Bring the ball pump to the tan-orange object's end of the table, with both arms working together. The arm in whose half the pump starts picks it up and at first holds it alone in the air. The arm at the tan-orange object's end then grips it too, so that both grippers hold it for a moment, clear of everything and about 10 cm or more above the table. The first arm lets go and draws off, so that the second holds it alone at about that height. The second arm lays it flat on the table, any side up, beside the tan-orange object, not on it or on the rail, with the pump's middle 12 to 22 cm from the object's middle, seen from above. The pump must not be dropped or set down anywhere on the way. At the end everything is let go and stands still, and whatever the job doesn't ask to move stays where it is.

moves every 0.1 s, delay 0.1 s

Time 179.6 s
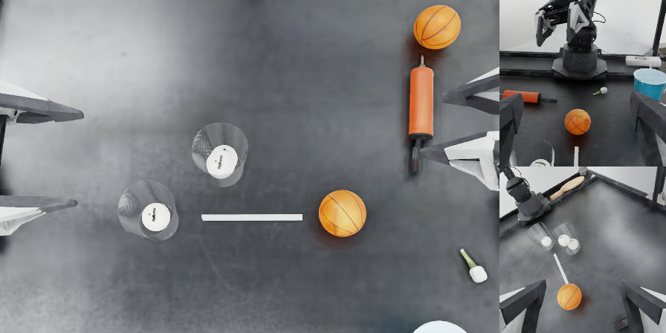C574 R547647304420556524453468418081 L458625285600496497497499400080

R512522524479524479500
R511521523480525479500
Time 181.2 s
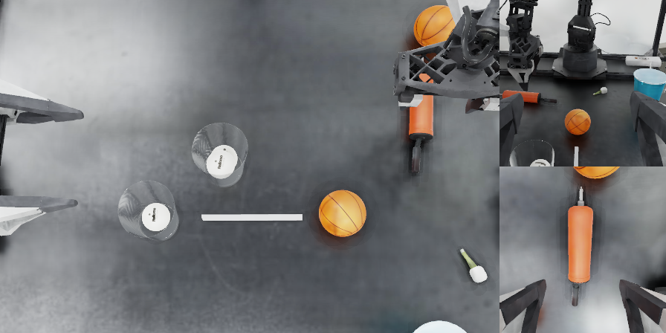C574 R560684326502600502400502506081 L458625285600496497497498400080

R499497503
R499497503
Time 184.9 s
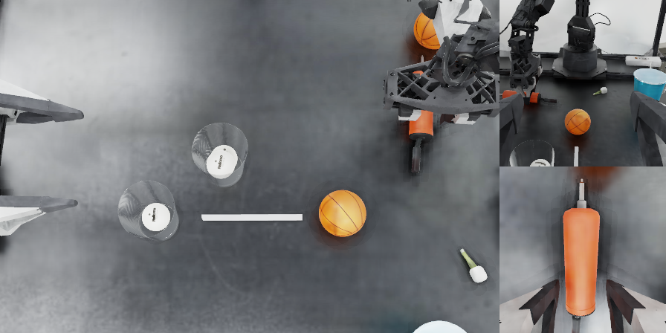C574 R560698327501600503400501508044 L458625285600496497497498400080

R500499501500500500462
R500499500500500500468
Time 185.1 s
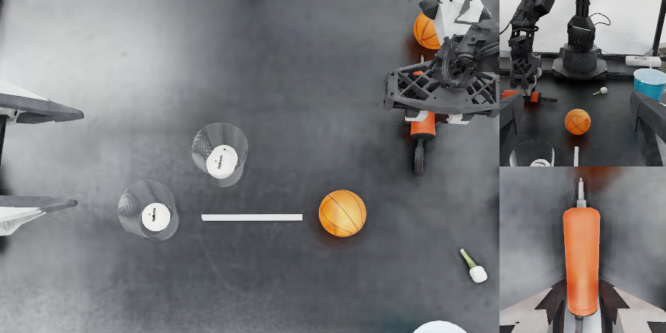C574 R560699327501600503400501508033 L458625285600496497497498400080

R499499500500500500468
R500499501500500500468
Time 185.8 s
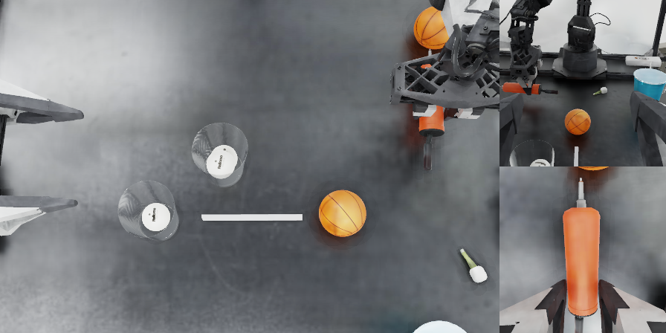C574 R560690326502600502400502506033 L458625285600496497497498400080

R476437491514477519490
R472444488517473523490
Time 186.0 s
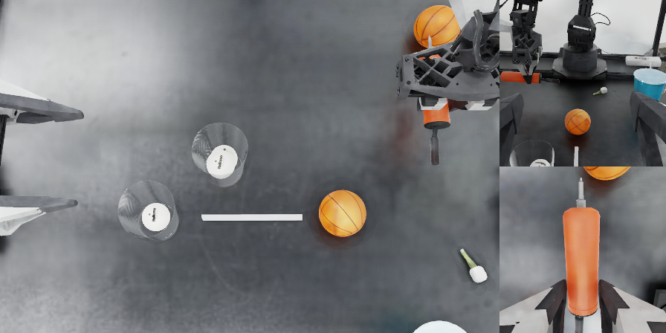C574 R558679325494600507400494496033 L458625285600496497497498400080

R471449487518472523490
R469457483519472523490
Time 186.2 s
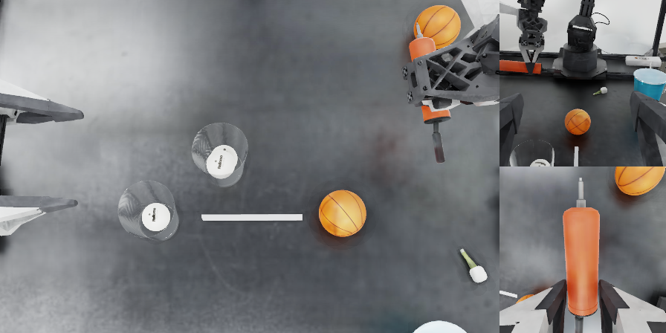C574 R553669322478596515404482478033 L458625285600496497497498400080

R468462481519472522490
R465465479519472522490
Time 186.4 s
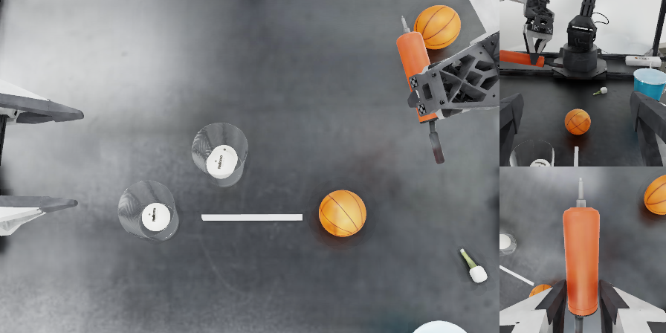C574 R547661319462590521412473460033 L458625285600496497497498400080

R464468478519472522490
R461471476520473523490 L506500500
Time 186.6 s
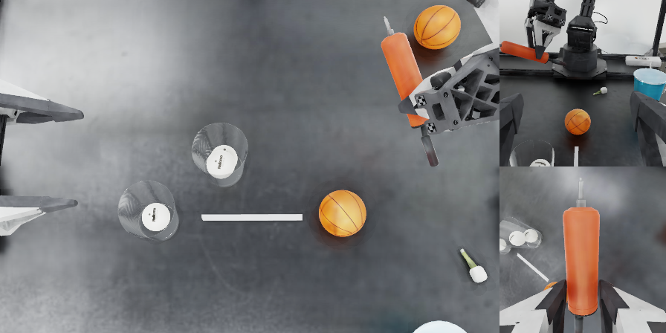C574 R542655314448582523425468443033 L458625285600496497497498400080

R459473475520474524490 L512501499
R457475473521475524490 L522500499
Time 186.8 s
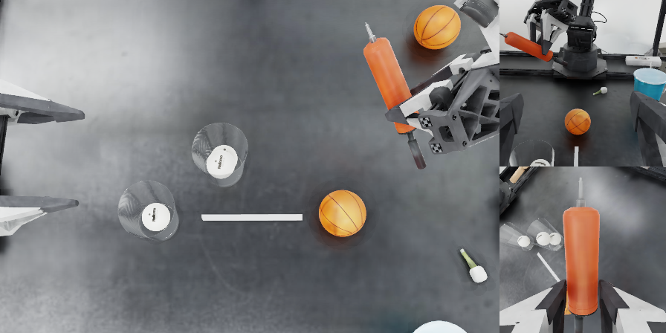C574 R536649310433571522440466427033 L459625285600497497497498400080

R456476473521477525490 L528497498501501499500
R453480471522478526490 L534494498
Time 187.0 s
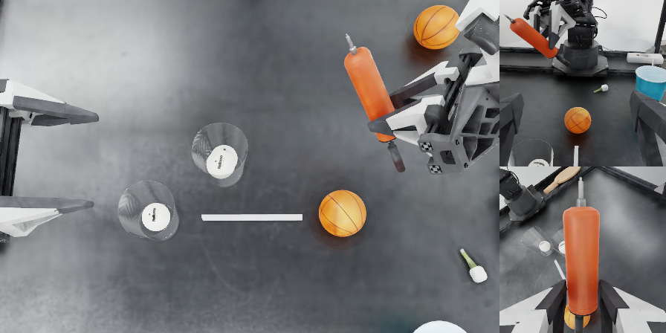C574 R529645305421558520456469416033 L462627285600498497497498400080

R452483470523479527490 L537494498502501499500
R450486468523482528490 L539493499
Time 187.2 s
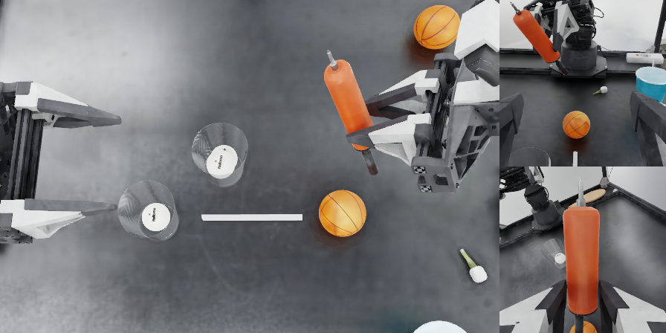C574 R522641300411542515473476407033 L468627285600498496496499400080

R450487470521486530490 L539493499
R450490472516490527490 L536492499502500498500
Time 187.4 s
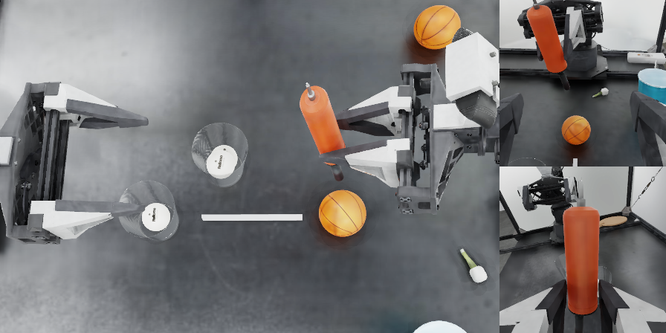C574 R514639293403524509488488401033 L475628285600499496496499400080

R451492474514491523490 L532492499502500498500
R458491478509493516490 L525491499
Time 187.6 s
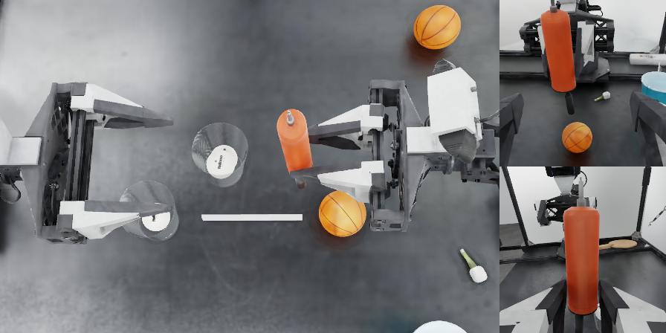C574 R506638289401510505495496400033 L481628285600500496496500400080

R465489481505495511490 L519491499
R479490489502497506490 L511490499501501497500
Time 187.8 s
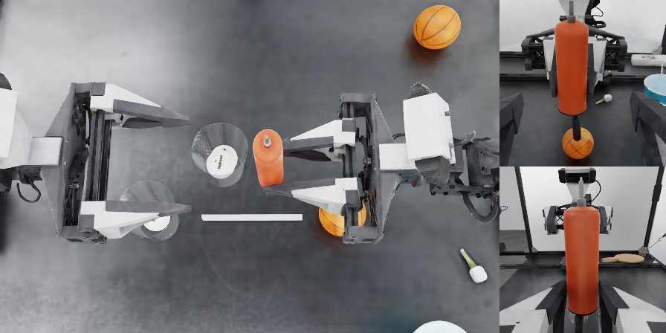C574 R500638285400502501499501400033 L485628285600500496496500400080

R488491492500498504490 L506490499501501497500
R494491495500499503490 L503490499
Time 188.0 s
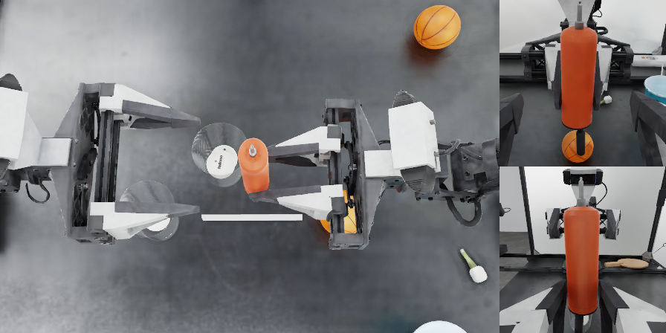C574 R497638284400500500500502400033 L486628284600500496496501400080

R495492496 L502491500
R496492496 L501490501
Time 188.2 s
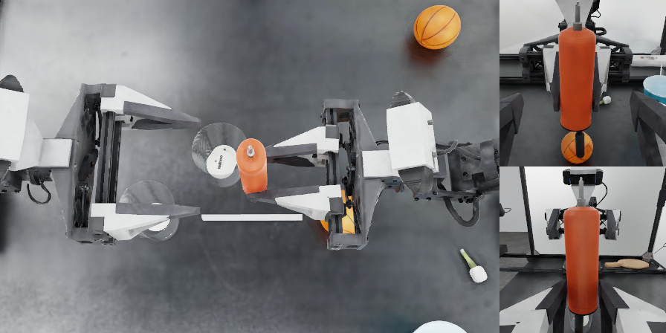C574 R497638284400500500500502400033 L486628284600500495495501400080

R496492496 L501490501
R497494497 L501492501
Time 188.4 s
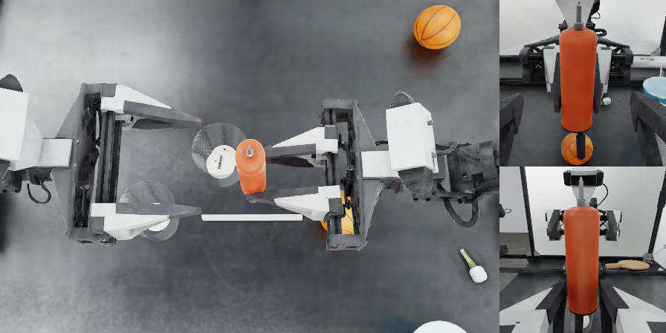C574 R497637283400499499501502400033 L486628284600499495495502400080

R498497499 L500494501
L500497501
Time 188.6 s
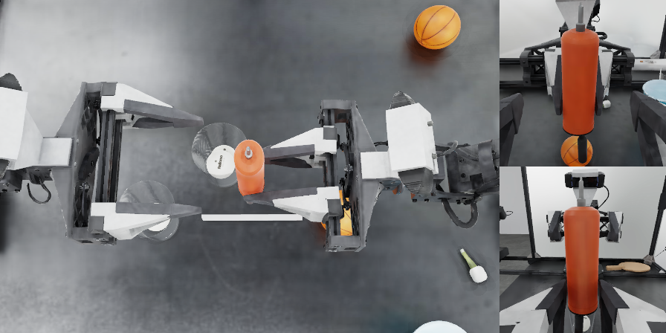C574 R496637283400498499501502400033 L487627284600499495495502400080

L500498501
L500498501
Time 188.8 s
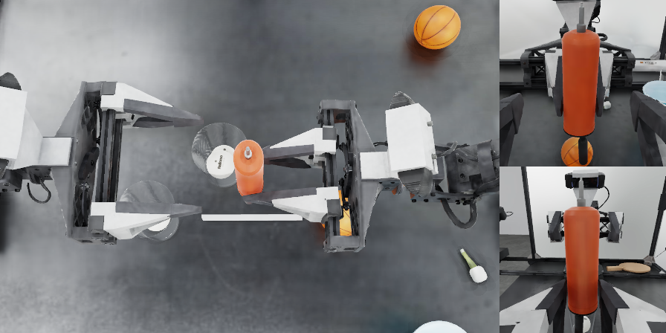C574 R496636283400498499501502400033 L487627284600498495495502400080

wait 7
L510500499
L520500498
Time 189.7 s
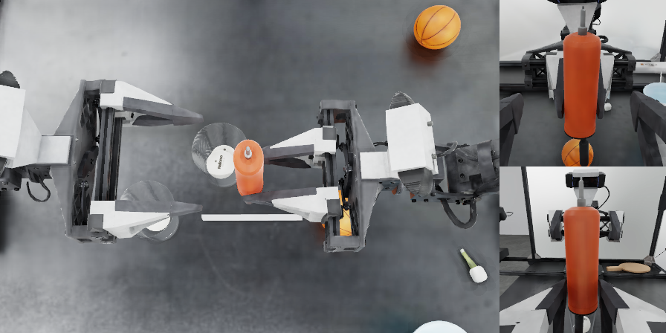C574 R496636283400498499501502400033 L487626284600497495495502400080

L524503497
L517504497
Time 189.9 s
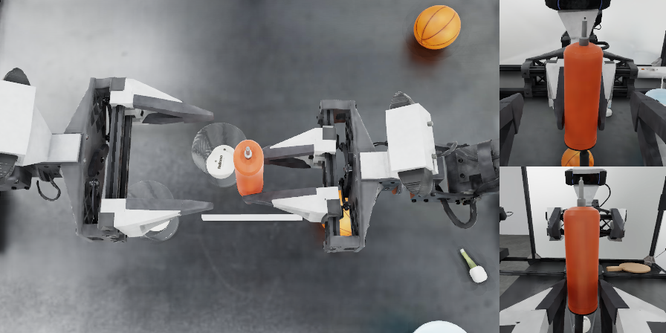C574 R496636283400498499501502400033 L490625285600497496496501400080

L514505497
L513505496
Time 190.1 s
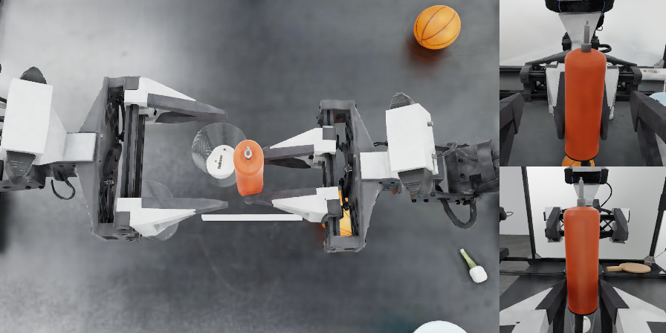C574 R496636283400498499501502400033 L493625285600497496496501400080

L513504496
L511505496
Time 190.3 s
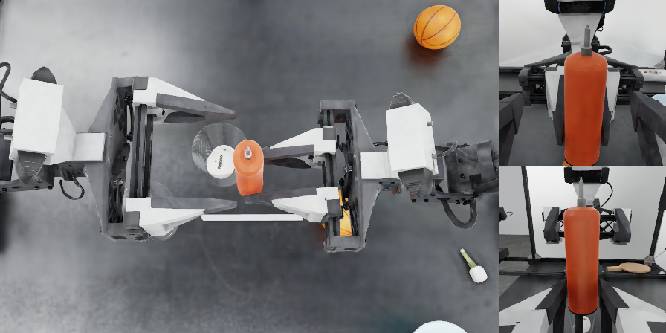C574 R496636283400498499501502400033 L495625285600497496496501400080

L510504496
L510504496
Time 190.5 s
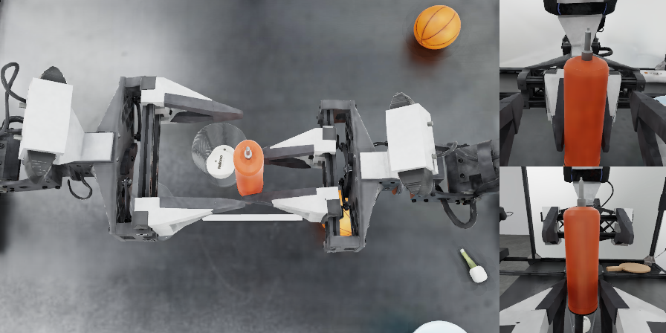C574 R496636283400498499501502400033 L497625285600497496496501400080

L510505496
L509505496
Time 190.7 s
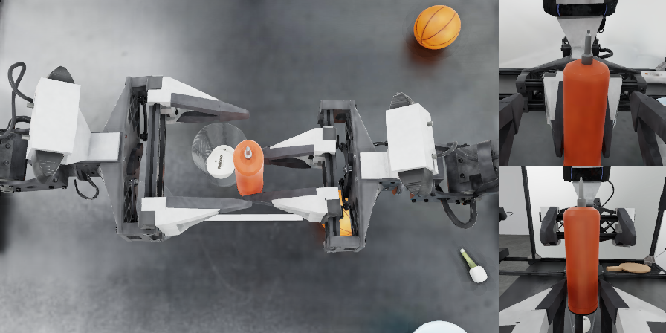C574 R496636283400498499501502400033 L499625285600497496496501400080

L506504496
L503503496
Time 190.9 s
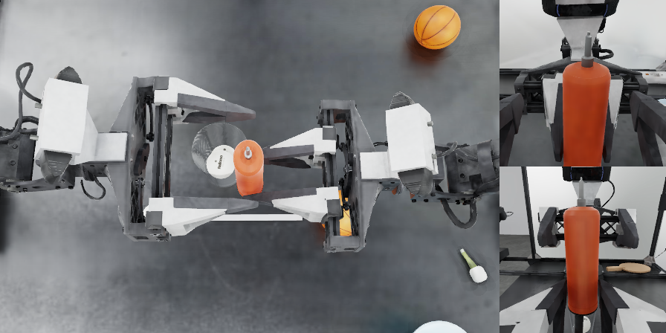C574 R496636283400498499501502400033 L500625285600497496496501400080

L501504496
L501505496
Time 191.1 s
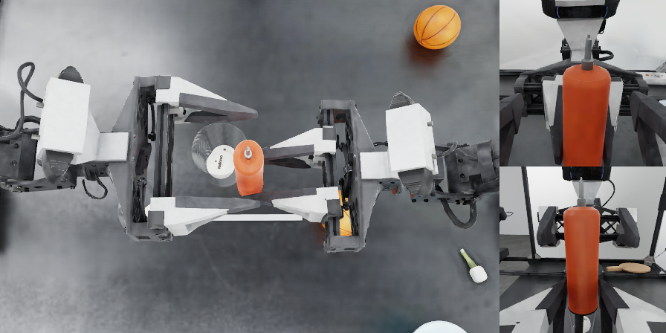C574 R496636283400498499501502400033 L500625285600497496496501400080

L501505496
L501505496
L501504497
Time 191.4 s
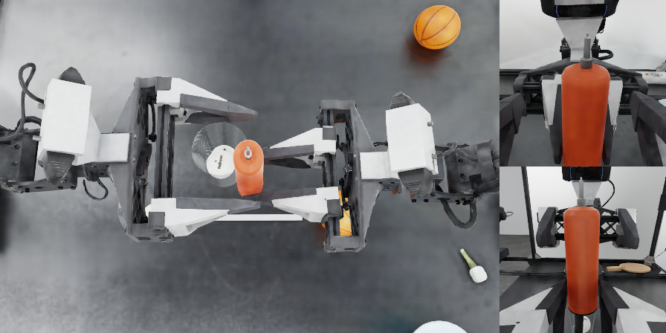C574 R496636283400498499501502400033 L500625285600497496496501400080

L500503498
hold
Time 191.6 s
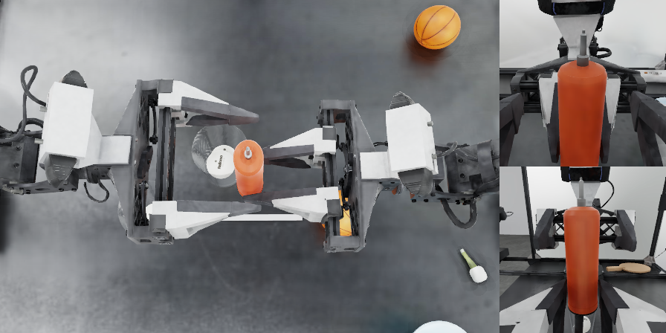C574 R496636283400498499501502400033 L500626284600497496496501400080

hold
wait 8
L500501500500500500460
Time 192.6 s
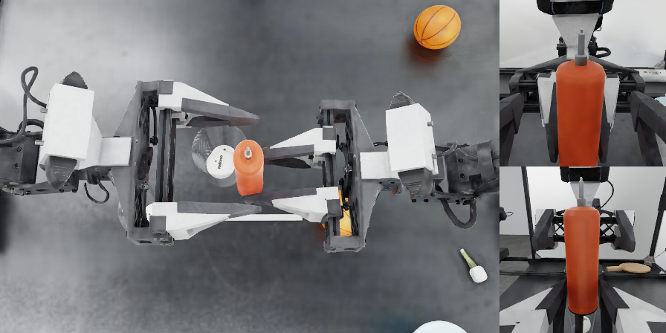C574 R496636283400498499501502400033 L500626284600498495496501400080

L500500500500500500460
L500500500500500500460
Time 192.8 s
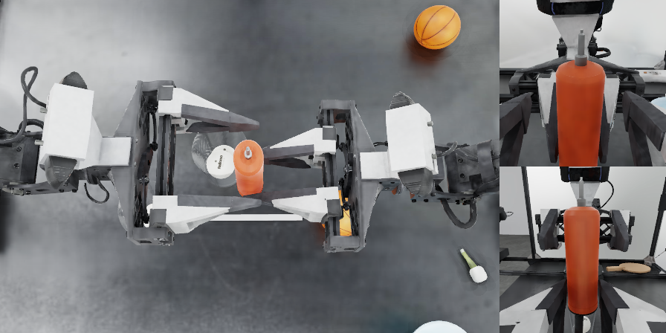C574 R496636283400498499501502400033 L500626284600497495496501400058

L500501500500500501460
L500501500500500500464
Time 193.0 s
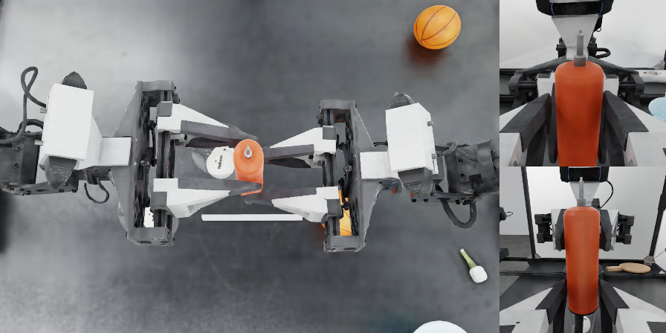C574 R496636283400498499501502400033 L500626284600497495495502400035

L500501501499500500468
L500501501499500500468
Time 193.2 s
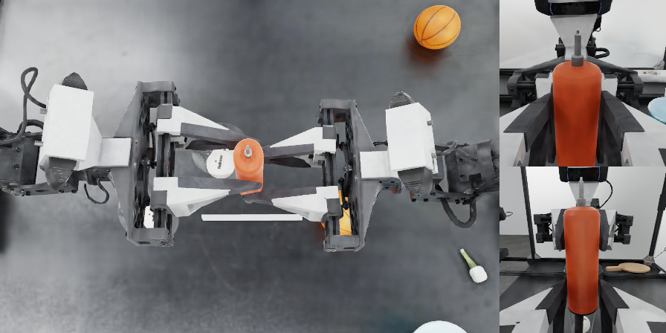C574 R496636283400498499501502400033 L500626284600497495495502400033

L500501501500500500468
hold
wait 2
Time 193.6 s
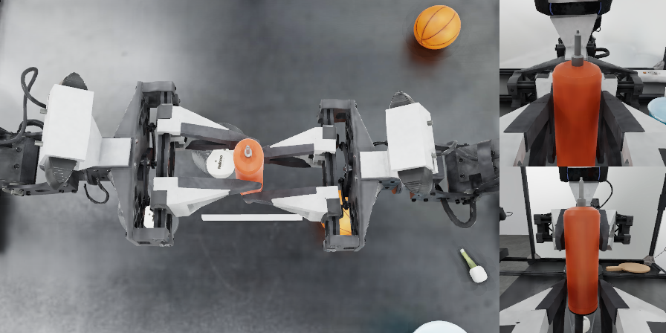C574 R496636283400498499501502400033 L500626284600497495495502400033

hold
hold
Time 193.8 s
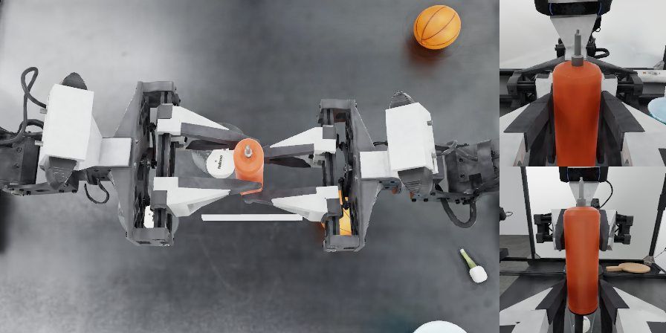C574 R496636283400498499501502400033 L500626284600497495495502400033

hold
R500500499500500500540
R500500499500500500540
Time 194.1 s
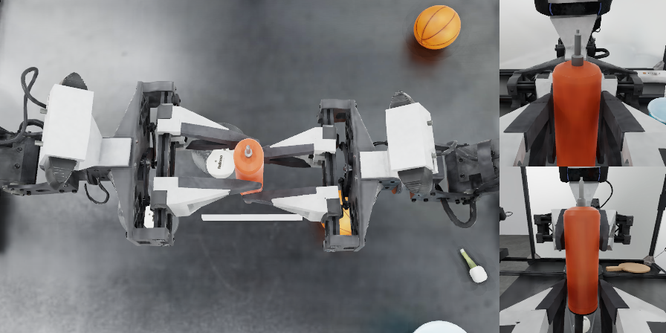C574 R496636283400498499501502400035 L500626284600497495495502400033

R500500499500500500540
R500500499500500500524
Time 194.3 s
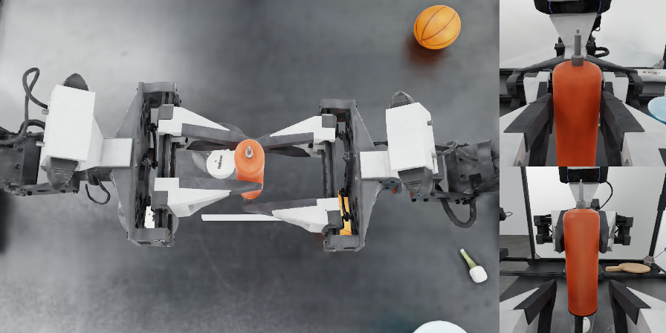C574 R496636283400498499501502400063 L501626283600497495495502400033

R500500499500500500509
hold
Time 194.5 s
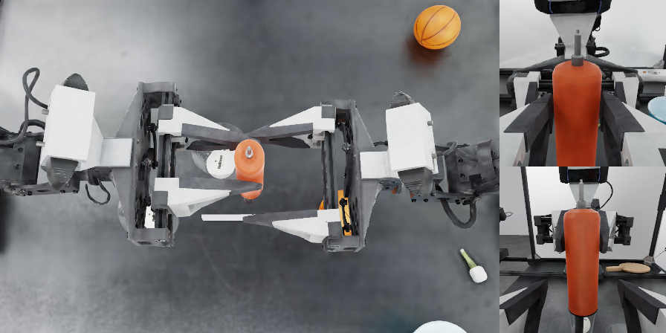C574 R496636283400498499501502400078 L501626283600497495495502400033

hold
hold
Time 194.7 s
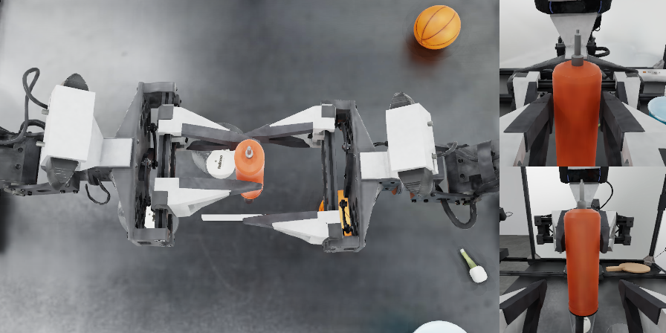C574 R496636283400498499501502400079 L501626283600497495495502400033

hold
R512500500
R523500500
R544500500
